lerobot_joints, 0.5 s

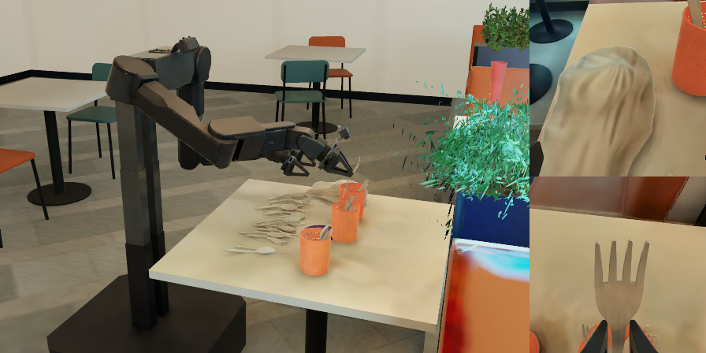R joints -66 14 82 -75 -72 -52 29, 646 -29 221, 81 12 -58, 15 -99 1, 13. L joints -4 -6 2 104 4 1 -32, 440 251 117, 92 5 -38, 4 -100 -2, 99. Camera 1003 -1722 833, -33 88 -34, 94 35 0
{"right_j1.pos": -66.5, "right_j2.pos": 13.9, "right_j3.pos": 82.3, "right_j4.pos": -74.6, "right_j5.pos": -72.5, "right_j6.pos": -51.6, "right_j7.pos": 28.7, "right_grip.pos": 13, "left_j1.pos": -4.4, "left_j2.pos": -5.6, "left_j3.pos": 2.3, "left_j4.pos": 104.4, "left_j5.pos": 4.2, "left_j6.pos": 1.0, "left_j7.pos": -32.3, "left_grip.pos": 99}

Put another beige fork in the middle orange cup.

{"right_j1.pos": -59.9, "right_j2.pos": 11.6, "right_j3.pos": 81.5, "right_j4.pos": -67.8, "right_j5.pos": -72.0, "right_j6.pos": -48.0, "right_j7.pos": 22.6, "right_grip.pos": 8, "left_j1.pos": -4.4, "left_j2.pos": -5.6, "left_j3.pos": 2.3, "left_j4.pos": 104.4, "left_j5.pos": 4.2, "left_j6.pos": 1.0, "left_j7.pos": -32.3, "left_grip.pos": 99}
